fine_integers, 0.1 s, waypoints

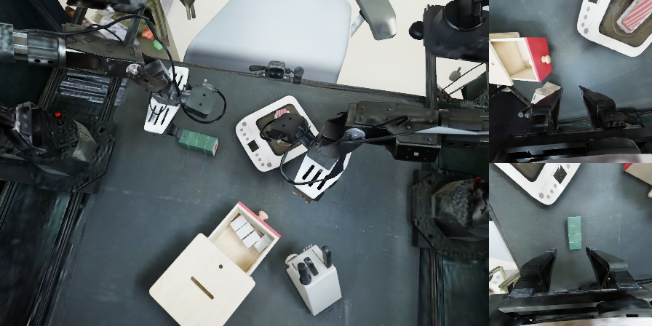R -93 -186 98, 3 26 -97, 99 -16 -1, 60. L 28 104 142, 21 -9 -97, -85 48 -23, 31. Camera 178 -6 745, -29 -4 -96, -16 99 0
-9318,-18605,9840,-22464,-19081,-2877,5958,2843,10432,14243,-15097,25779,-2772,3144

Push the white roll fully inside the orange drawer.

-8561,-18638,9619,-22659,-18948,-3041,5962,6728,6700,14827,-14839,26667,-1756,5077
